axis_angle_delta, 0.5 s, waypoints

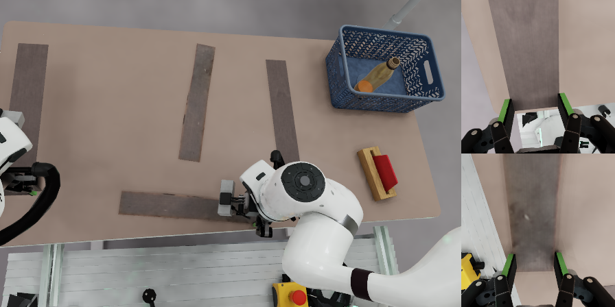R 270 -47 11, 0 -6 -100, 100 -10 1, 56. L 313 489 103, 0 0 -100, 2 -100 0, 64. Camera 146 208 857, 31 -21 -93, -5 -98 20

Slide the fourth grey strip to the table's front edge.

right position: -0.9 -4.3 0.3; rotation: 0.05 -0.02 1.00 6.6; gripper: 1.6
left position: -0.1 0.0 0.0; rotation: 0.21 0.97 -0.15 0.2; gripper: 2.4
